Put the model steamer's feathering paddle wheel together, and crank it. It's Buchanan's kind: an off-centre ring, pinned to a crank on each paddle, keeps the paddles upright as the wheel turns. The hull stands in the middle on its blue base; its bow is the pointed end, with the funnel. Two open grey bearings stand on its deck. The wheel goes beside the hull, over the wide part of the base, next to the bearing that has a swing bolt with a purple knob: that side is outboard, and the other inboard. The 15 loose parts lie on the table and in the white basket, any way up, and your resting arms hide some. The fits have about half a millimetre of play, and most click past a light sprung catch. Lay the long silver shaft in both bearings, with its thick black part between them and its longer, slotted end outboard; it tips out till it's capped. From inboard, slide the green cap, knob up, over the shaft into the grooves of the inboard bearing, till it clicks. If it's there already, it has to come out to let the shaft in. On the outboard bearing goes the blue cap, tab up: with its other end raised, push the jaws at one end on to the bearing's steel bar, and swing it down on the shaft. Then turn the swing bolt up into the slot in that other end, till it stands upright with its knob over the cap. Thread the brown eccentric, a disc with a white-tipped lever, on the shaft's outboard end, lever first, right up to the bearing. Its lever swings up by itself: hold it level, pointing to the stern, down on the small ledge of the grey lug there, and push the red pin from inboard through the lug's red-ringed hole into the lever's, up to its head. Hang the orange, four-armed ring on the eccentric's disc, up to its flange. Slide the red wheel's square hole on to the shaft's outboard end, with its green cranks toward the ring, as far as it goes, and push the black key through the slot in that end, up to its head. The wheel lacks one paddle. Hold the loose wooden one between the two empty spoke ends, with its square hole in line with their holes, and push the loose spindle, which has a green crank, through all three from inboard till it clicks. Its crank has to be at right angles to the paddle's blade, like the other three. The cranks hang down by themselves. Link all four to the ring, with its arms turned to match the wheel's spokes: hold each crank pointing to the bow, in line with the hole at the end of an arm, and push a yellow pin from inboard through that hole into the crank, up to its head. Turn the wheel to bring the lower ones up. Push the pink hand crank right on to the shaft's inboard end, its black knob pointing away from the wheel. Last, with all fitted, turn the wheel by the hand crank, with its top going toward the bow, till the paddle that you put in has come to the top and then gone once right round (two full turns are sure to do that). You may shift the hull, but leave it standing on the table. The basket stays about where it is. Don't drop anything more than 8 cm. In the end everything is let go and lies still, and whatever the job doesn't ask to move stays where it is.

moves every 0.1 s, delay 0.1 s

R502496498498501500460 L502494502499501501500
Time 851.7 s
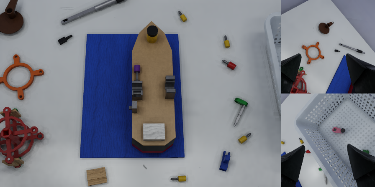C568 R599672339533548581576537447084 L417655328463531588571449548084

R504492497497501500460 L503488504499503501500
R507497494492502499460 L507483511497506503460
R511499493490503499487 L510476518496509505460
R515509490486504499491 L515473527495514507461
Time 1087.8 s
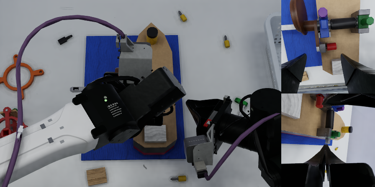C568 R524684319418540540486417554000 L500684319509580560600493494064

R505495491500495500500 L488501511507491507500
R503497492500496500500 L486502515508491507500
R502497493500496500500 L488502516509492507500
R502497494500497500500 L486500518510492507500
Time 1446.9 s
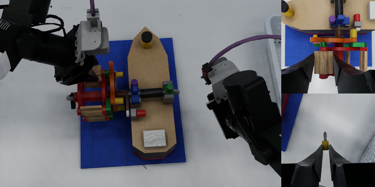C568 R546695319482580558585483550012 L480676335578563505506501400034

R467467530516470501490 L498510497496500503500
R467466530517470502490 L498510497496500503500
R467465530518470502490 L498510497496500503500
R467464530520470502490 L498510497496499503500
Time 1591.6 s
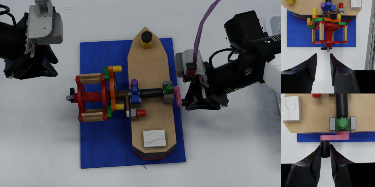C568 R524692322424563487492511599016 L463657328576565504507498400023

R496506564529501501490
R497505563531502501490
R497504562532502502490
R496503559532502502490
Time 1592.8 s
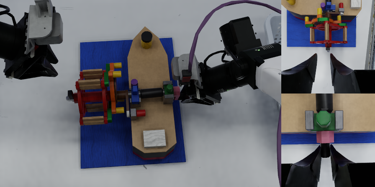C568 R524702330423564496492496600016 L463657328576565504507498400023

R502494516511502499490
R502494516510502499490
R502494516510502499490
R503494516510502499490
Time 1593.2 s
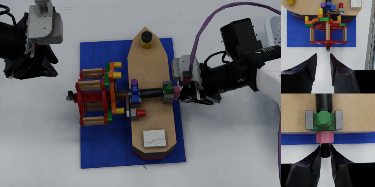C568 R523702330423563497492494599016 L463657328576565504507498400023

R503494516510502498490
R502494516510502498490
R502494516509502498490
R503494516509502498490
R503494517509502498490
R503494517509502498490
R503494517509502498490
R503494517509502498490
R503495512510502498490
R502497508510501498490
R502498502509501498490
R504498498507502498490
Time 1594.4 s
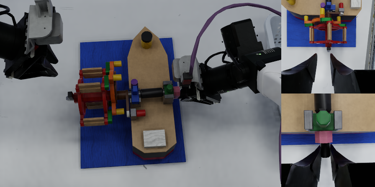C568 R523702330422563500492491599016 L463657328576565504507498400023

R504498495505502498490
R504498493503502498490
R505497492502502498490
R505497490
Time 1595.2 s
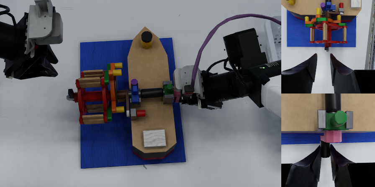C568 R524702328423563504492483598016 L463657328576565504507498400023

R503491489498502499490
R503492489498502499490
R503492490497502499490
R502493492497502499490
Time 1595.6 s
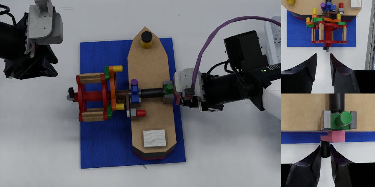C568 R524701326423564505491483598016 L463657328576565504507498400023

R502493494497502499490
R502494494497502499490
R502494494497502499490
R502493494497502499490
R502494494497502499490
R502494494497502499490
R502494494497502499490
R502494494497502499490
R502494494497502499490
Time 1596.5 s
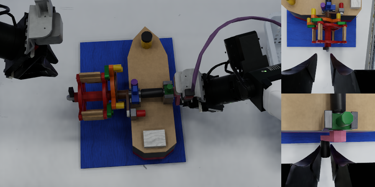C568 R524701326423564504491483598016 L463657328576565504507498400023

R502494494498502499490
R502495496
R501497499
R501499502
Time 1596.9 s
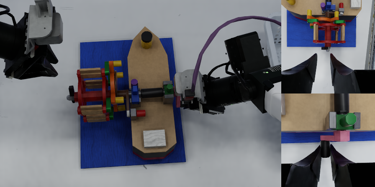C568 R525700324424565504492485599016 L463657328576565504507498400023

R501500502
R501500503
R501500503
R501500503
R501500502
R500500502
R500500502
R500500502
R501497501
R501495498
R501492497
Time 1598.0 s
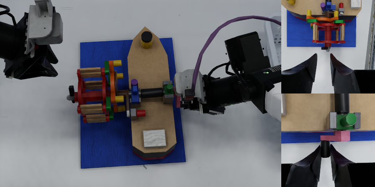C568 R525699324424565504492485599016 L463657328576565504507498400023

R501489496
R501488497
R501488498
R501488500
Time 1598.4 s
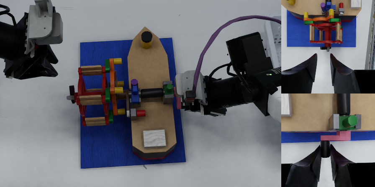C568 R525697322424565504492485599016 L463657328576565504507498400023

R501487501
R500486502
R500484502
R500486503
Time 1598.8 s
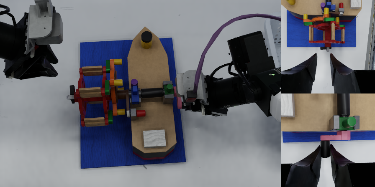C568 R525695322424565504492485599016 L463657328576565504507498400023

R500489503
R500491503
R499493503
R499493503
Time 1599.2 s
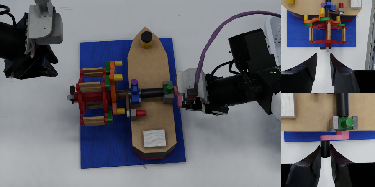C568 R525693322424565504492485599016 L463657328576565504507498400023

R499493503
R500493504
R500493504
R500493503
R499494503
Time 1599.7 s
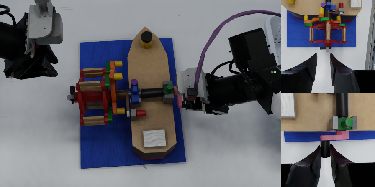C568 R525693322424565504492486599016 L463657328576565504507498400023

R499494503
R499494503
R499495503
R499495503
R499495503
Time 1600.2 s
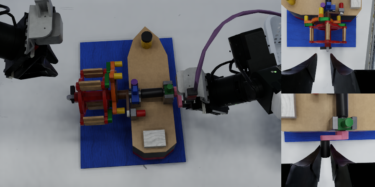C568 R525693322424565504492486599016 L463657328576565504507498400023

R499496503
R499496503
R499496503
R499496503
R499496503
R499496503
R499496503
R499496503
R499496503
R499497502
R499497502
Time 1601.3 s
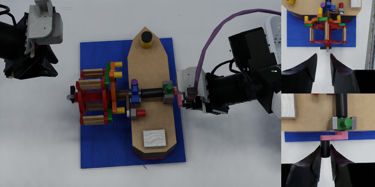C568 R525692322424565504492486599016 L463657328576565504507498400023

R499498502
R499498502
R499498502
R499498502
R499498502
R499498502
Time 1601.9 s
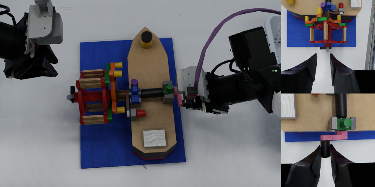C568 R525692322424565504493486599016 L463657328576565504507498400023

R500499502
R500499502
hold
hold
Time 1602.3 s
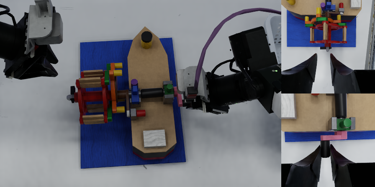C568 R525692322424565504493486599016 L463657328576565504507498400023

R498497503
R498494506500500501490
R498491508
R499492510
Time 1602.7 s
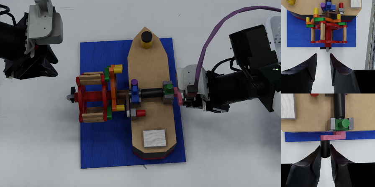C568 R525690323424565504493485599016 L463657328576565504507498400023

R499494511
R499496510
R499498510497500502490
R499498511
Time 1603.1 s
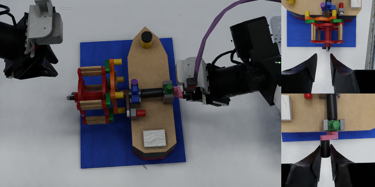C568 R525687325425566505493485599016 L463657328576565504507498400023

R499497514
R499496517
R499496519
R499497519501499503490
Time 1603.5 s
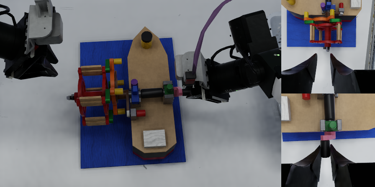C568 R524686327425566504494487599016 L463657328576565504507498400023

R499499520502499503490
R499499521502499503490
R498501523503499503490
R498502523504499503490
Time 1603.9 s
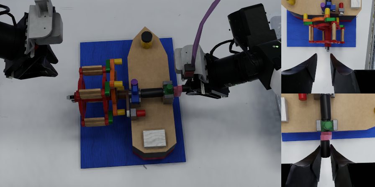C568 R524686328426567503494490599016 L463657328576565504507498400023

R499502522505499504490
R499504521505499504490
R499506521505498504490
R499508522505498503490
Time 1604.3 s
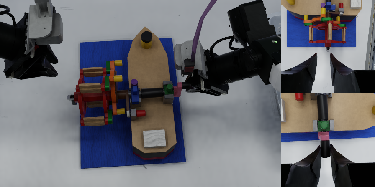C568 R524686330425566502494490599016 L463657328576565504507498400023

R498509523505498503490
R499509521505499502490
R499509518505499502490
R499509517505499502490
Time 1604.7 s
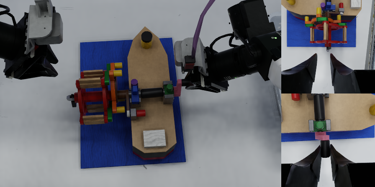C568 R524686332425566502494490599016 L463657328576565504507498400023

R499509516505499502490
R499509517505499502490
R499509516505499502490
R499509516505499502490
R499509516505499502490
R499509517505499502490
R499509517505499502490
R499508516505499502490
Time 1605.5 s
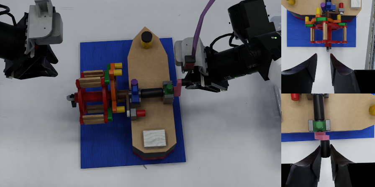C568 R524686332425566503494490599016 L463657328576565504507498400023

R499507513504499502490
R499507512504499502490
R499507512504499502490
R499507512504499502490
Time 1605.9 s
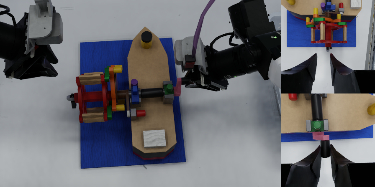C568 R524686333425566503494489599016 L463657328576565504507498400023

R499507512504499502490
R499507512504499502490
R499507511503499501490
R499505508503499501490
R500503504
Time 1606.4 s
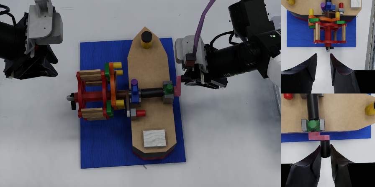C568 R524688335424564504494487599016 L463657328576565504507498400023

R500501502
hold
hold
hold
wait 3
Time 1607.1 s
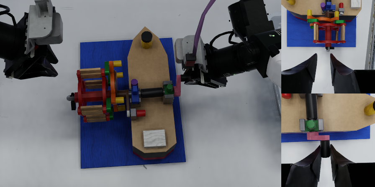C568 R524688335424564504494487599016 L463657328576565504507498400023

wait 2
R499504505
R498507508501499499490
R498511508
R498512507
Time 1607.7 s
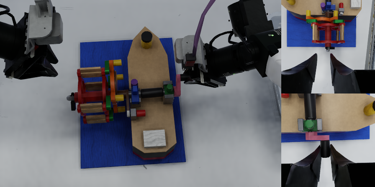C568 R524689336423564504493486599016 L463657328576565504507498400023

R499511504
R499511502
R499514501
R500517500
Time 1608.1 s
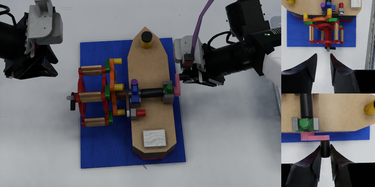C568 R524692338423564504493485599016 L463657328576565504507498400023

R500518497
R500518495
R501518492
R502518490497501498490
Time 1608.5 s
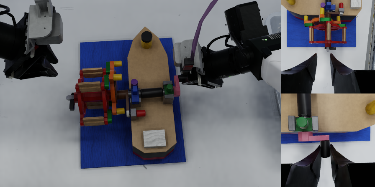C568 R523695338423563505493483598016 L463657328576565504507498400023

R502518487497501498490
R503517484497501497490
R503515482496501497490
R504512481497501496490
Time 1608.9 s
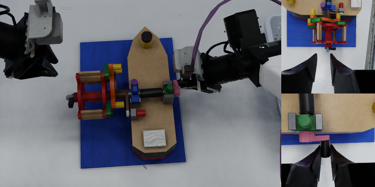C568 R523699336421562505492483598016 L463657328576565504507498400023

R505509480497502495490
R505510477496502495490
R506510473494502494490
R506510469492502494490
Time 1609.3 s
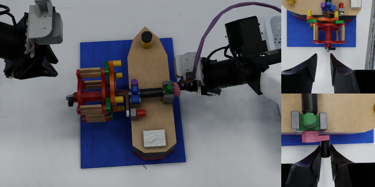C568 R523700336420560508492477597016 L463657328576565504507498400023

R507509466490502493490
R507507465490502493490
R507506466489502494490
R507504466488502494490
